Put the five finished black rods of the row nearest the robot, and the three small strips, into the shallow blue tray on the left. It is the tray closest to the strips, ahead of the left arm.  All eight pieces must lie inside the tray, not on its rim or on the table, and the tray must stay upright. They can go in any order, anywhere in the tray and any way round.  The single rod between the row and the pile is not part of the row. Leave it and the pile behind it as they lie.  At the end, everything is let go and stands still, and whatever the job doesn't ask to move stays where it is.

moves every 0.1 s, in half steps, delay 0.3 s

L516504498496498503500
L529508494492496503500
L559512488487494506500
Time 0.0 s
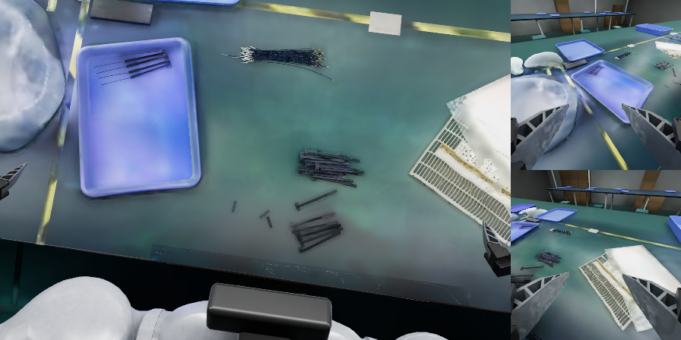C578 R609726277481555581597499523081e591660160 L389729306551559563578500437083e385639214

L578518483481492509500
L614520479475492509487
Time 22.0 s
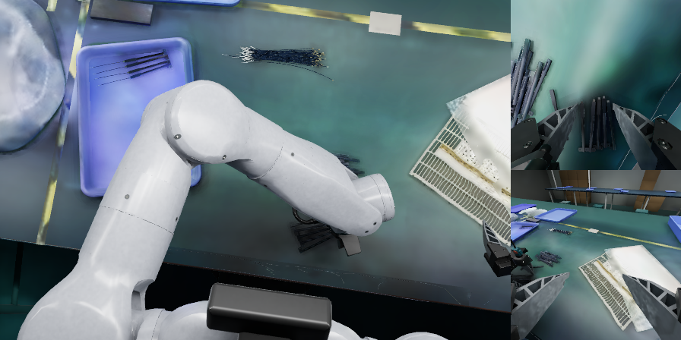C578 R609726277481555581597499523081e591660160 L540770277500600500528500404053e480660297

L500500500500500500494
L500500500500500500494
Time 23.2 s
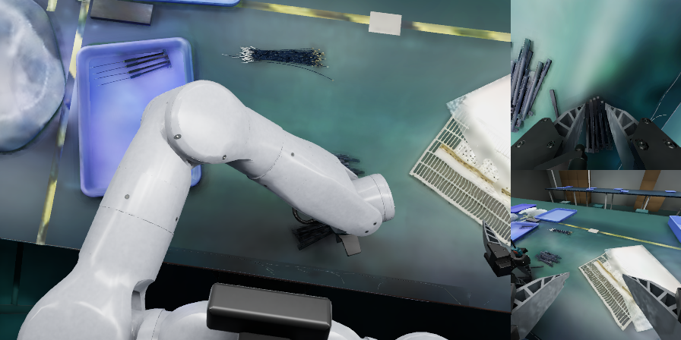C578 R609726277481555581597499523081e591660160 L540770277500600500528500404030e480660297

hold
hold
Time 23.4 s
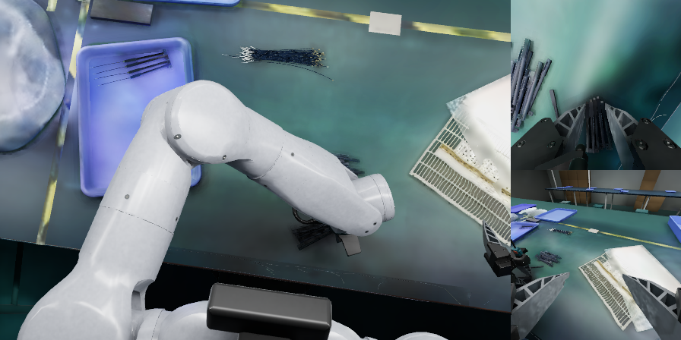C578 R609726277481555581597499523081e591660160 L540770277500600500528500404030e480660297

hold
L500486500
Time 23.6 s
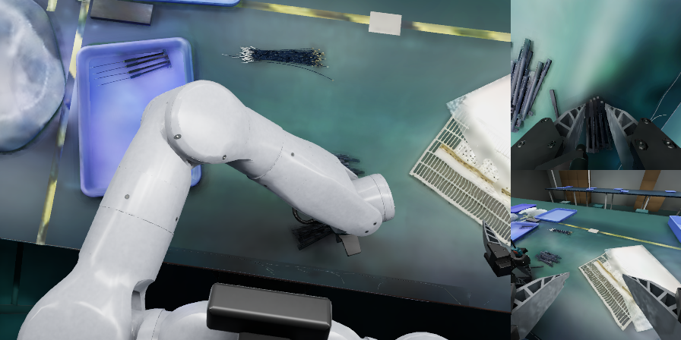C578 R609726277481555581597499523081e591660160 L540770277500600500528500404030e480660297

L500470500
L482448513
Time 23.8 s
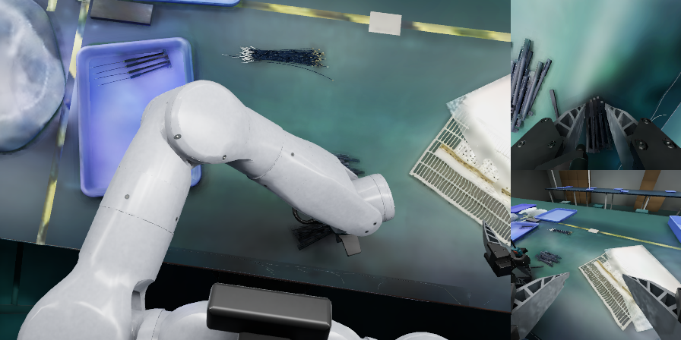C578 R609726277481555581597499523081e591660160 L540770277500600500528500404030e480660297

L463434525502496500500
L426450546502490500500
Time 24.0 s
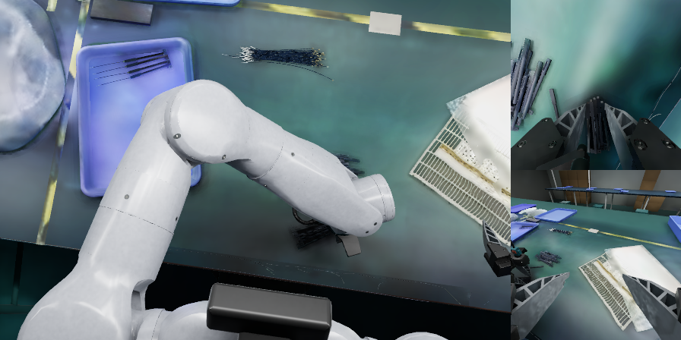C578 R609726277481555581597499523081e591660160 L540769277500600500528500404029e479658297

L399472560502490498500
L378490569500486500500
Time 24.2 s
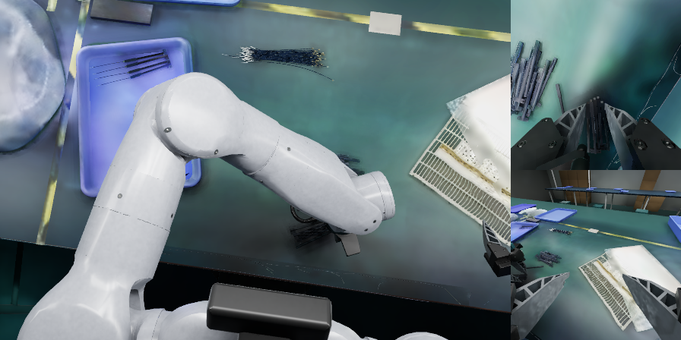C578 R609726277481555581597499523081e591660160 L537763277500600500528500404029e476654298

L378496565500482500500e392462505
L376498565500480502500e395462496
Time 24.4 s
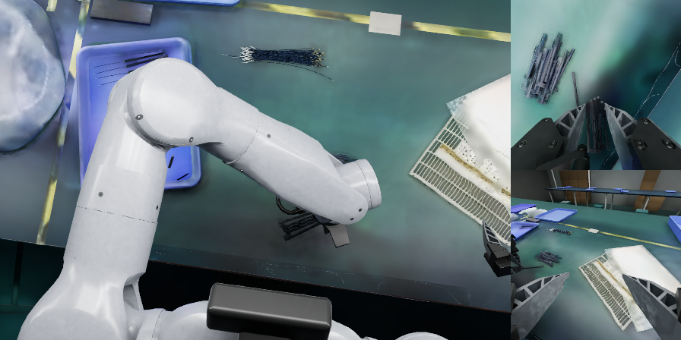C578 R609726277481555581597499523081e591660160 L530759282500600500531500405029e468650301

L376496567500480502500
L376496567500478500500
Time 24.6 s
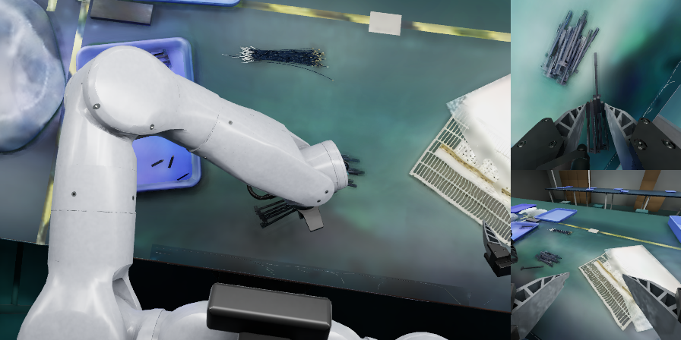C578 R609726277481555581597499523081e591660160 L518758289501600500535500406029e456647302

L376498565500478500500
L375498563500478500500
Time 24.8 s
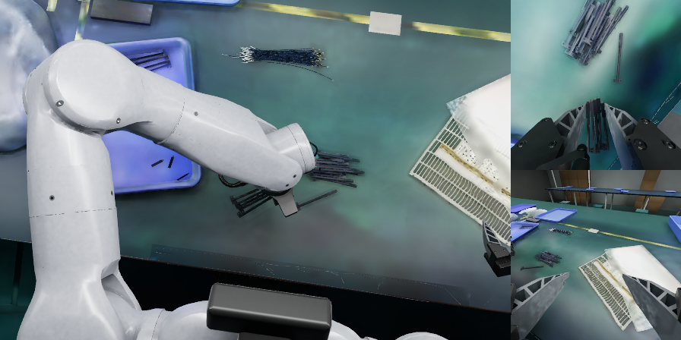C578 R609726277481555581597499523081e591660160 L505758295500600500541500409029e446643301

L375498563500478500500e421476464
L376498565500480502500e434474462
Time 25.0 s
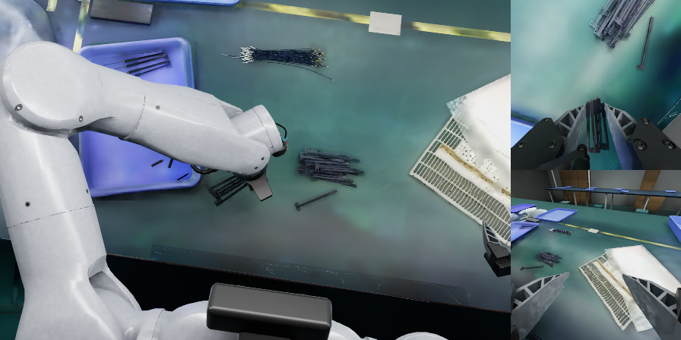C578 R609726277481555581597499523081e591660160 L493758302500600500547500412029e435642299

L376496569502482502500
L384506564502482500500
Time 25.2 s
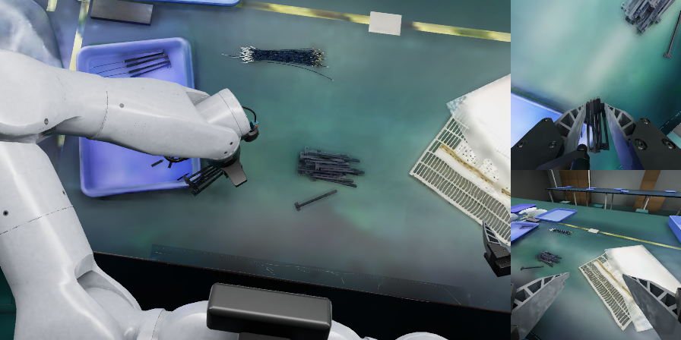C578 R609726277481555581597499523081e591660160 L481758308501600500553499415029e425640296

L389516559500484500500
L424536538500488502500e494510499
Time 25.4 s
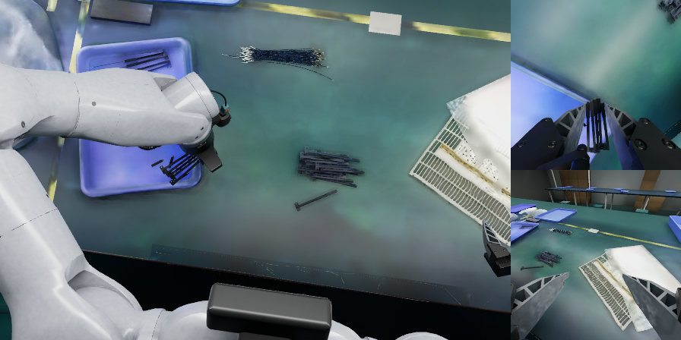C578 R609726277481555581597499523081e591660160 L469758314500600500558500418029e419638292

L457552522500490502500e514520512
L482544502
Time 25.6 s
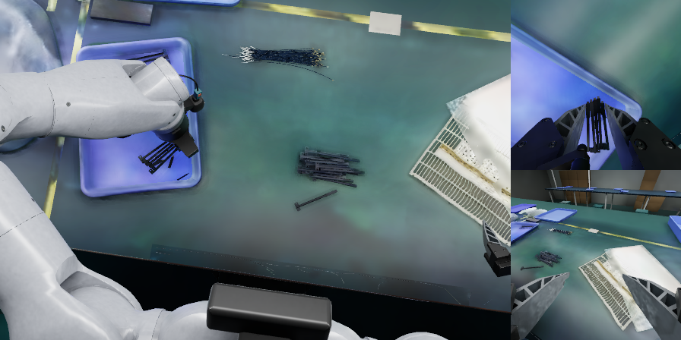C578 R609726277481555581597499523081e591660160 L457759321501600500562500422029e414638289

L492530499
L500514498500500500514
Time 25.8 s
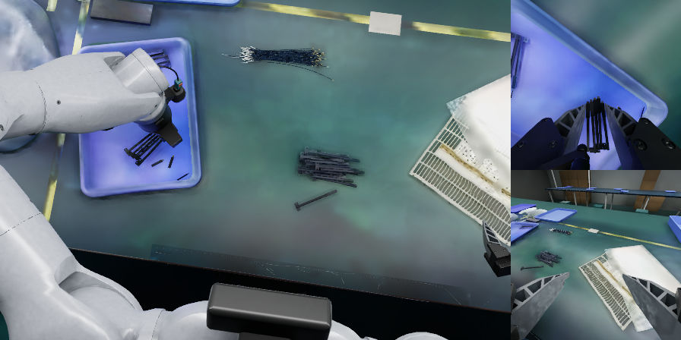C578 R609726277481555581597499523081e591660160 L451763325501600501565500424029e413640289

L500506498500502500513
L500500502502500500507
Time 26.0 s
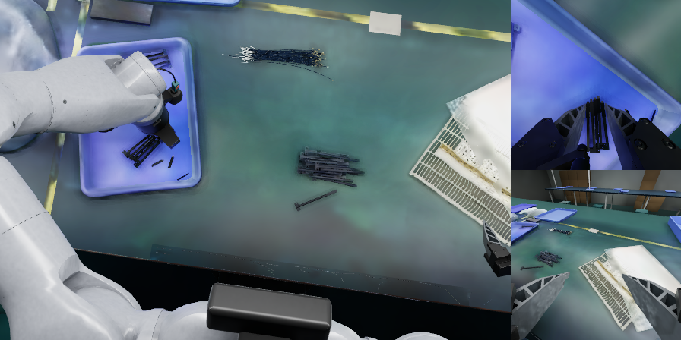C578 R609726277481555581597499523081e591660160 L449767325500600500566500425029e415642290

hold
hold
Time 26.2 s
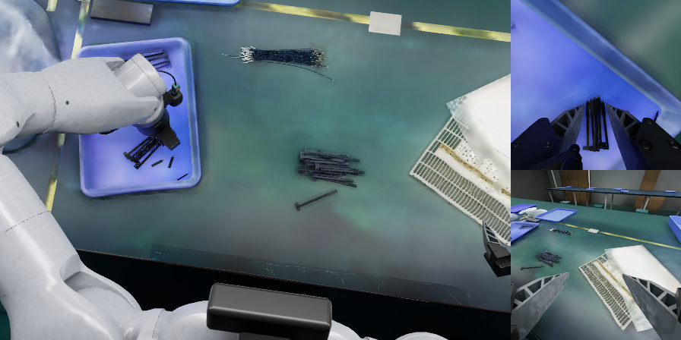C578 R609726277481555581597499523081e591660160 L449769325500600500566500425037e415643291

hold
hold
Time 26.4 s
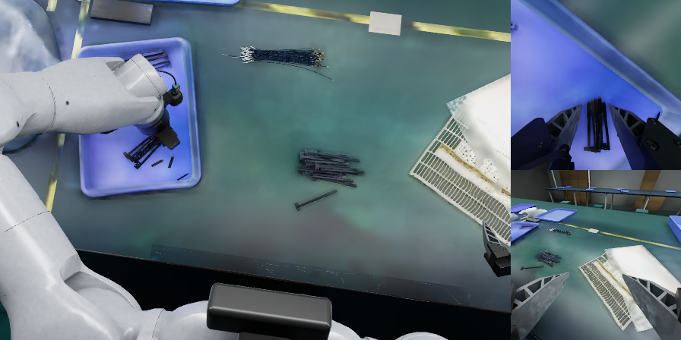C578 R609726277481555581597499523081e591660160 L449769325500600501566501425041e415643291

L502484500
L500468500
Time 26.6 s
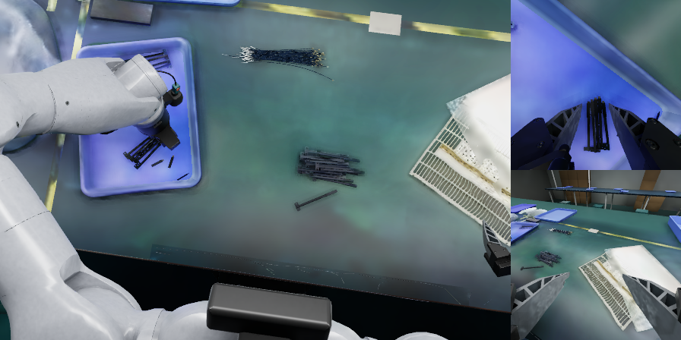C578 R609726277481555581597499523081e591660160 L449769325500600501566501425041e415643291

L494436497500500500514
L485412490500500500514
L476404487502500500521
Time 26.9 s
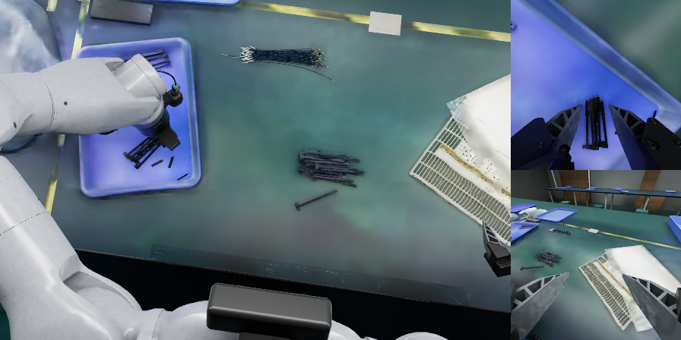C578 R609726277481555581597499523081e591660160 L449767324500600500566500425041e414641290

L471406480502500500515e468432444
L476432483502500500522e484440458
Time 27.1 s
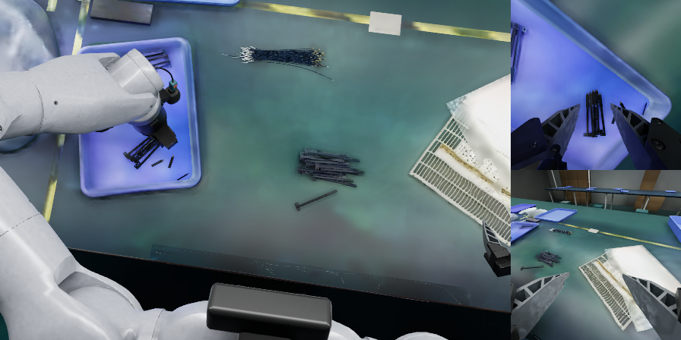C578 R609726277481555581597499523081e591660160 L448760323500600499566500425051e411637287

L481452491502500500515
L489478495502500500508
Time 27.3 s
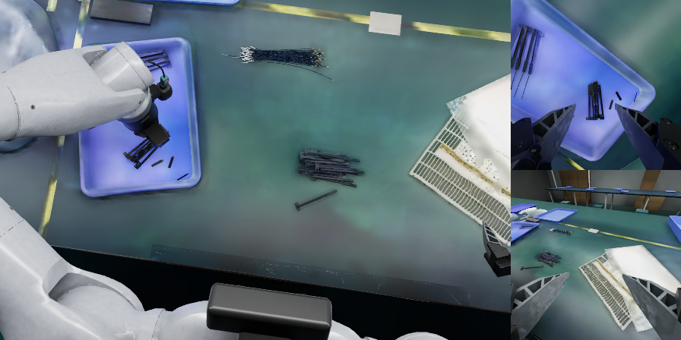C578 R609726277481555581597499523081e591660160 L446751321500600499566500425064e408632282

L494492499e503488496
Le508490503
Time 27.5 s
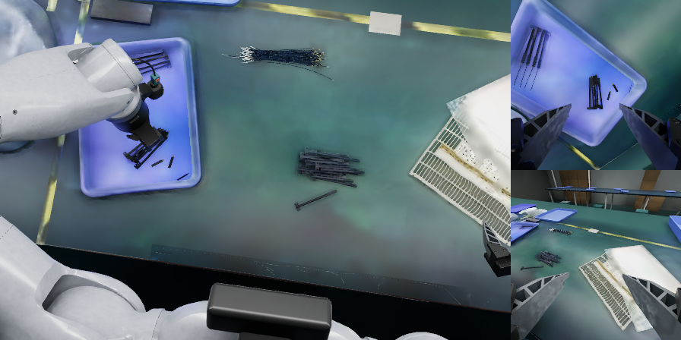C578 R609726277481555581597499523081e591660160 L444744319500600500566500425078e406626278

hold
hold
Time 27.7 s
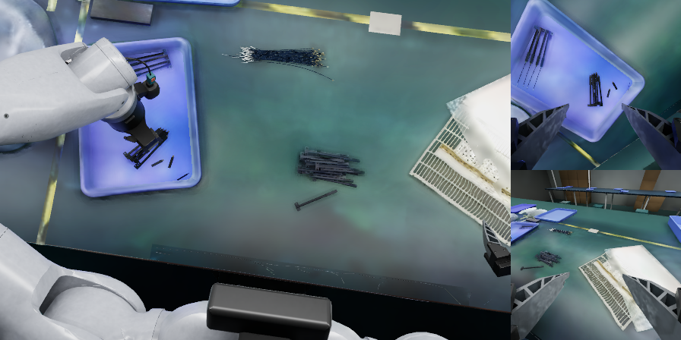C578 R609726277481555581597499523081e591660160 L443743319501600500566500425082e405625276

hold
hold
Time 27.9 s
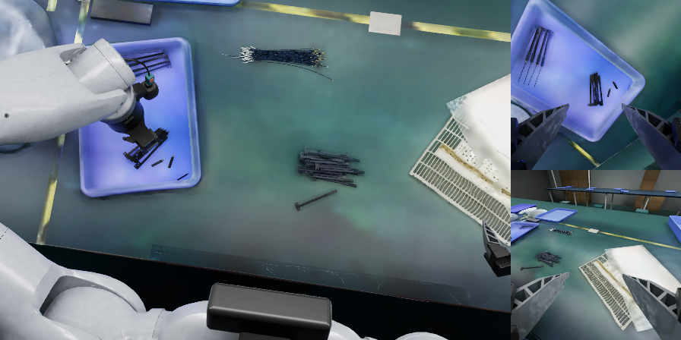C578 R609726277481555581597499523081e591660160 L442743319500600500566500425082e406624276

hold
hold
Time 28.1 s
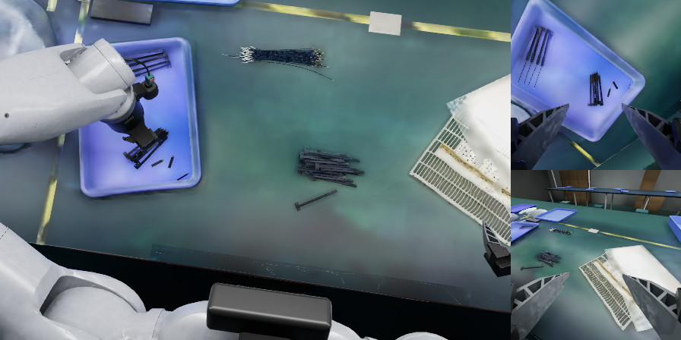C578 R609726277481555581597499523081e591660160 L442743319500600501566500425082e406624276

hold
hold
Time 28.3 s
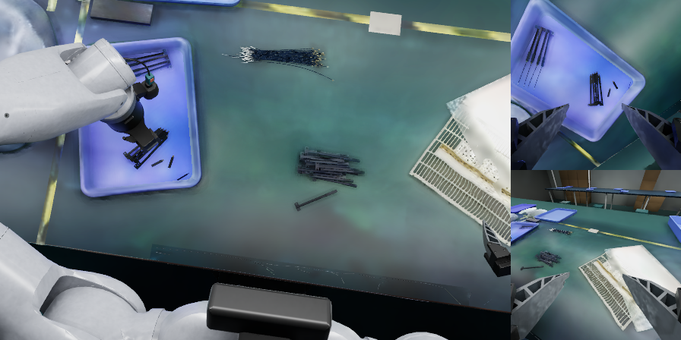C578 R609726277481555581597499523081e591660160 L442743319500600501566500425082e406624276

hold
hold
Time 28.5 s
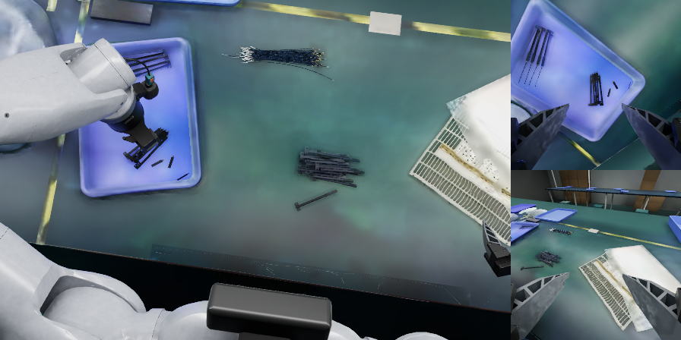C578 R609726277481555581597499523081e591660160 L442743319500600501566500425082e406624276

hold
hold
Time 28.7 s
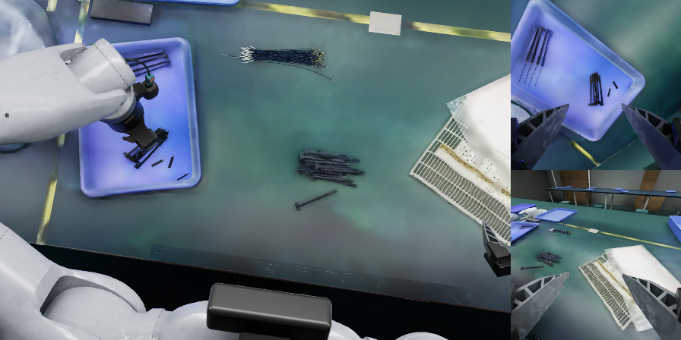C578 R609726277481555581597499523081e591660160 L442743319500600501566500425082e406624276

hold
hold
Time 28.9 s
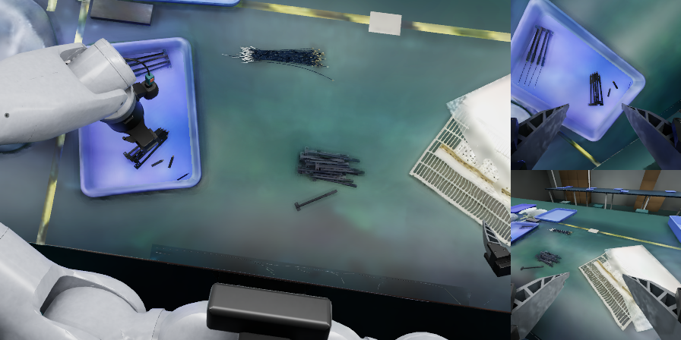C578 R609726277481555581597499523081e591660160 L442743319500600501566500425082e406624276

done
